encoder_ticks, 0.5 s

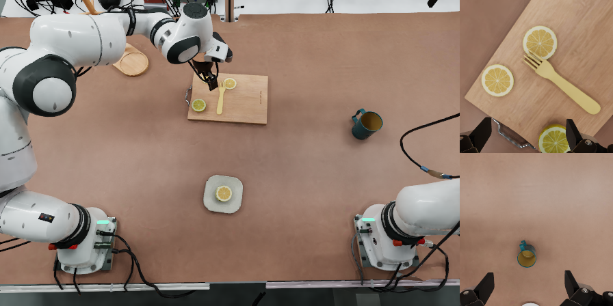R joints -5 -2 0 -90 1 85 -6, 520 -567 476, -6 2 -100, 2 -100 -2, 88. L joints -14 40 -28 -93 25 128 7, 553 107 101, 3 -1 -100, -86 -51 -1, 89. Camera -108 18 1029, 36 0 -93, -1 -100 0
1993,2028,2046,1021,2055,3009,1978,88,1883,2502,1731,987,2329,3509,2123,89

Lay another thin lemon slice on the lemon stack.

1993,2028,2046,1021,2055,3009,1978,88,1854,2715,1760,1256,2353,3437,2209,89
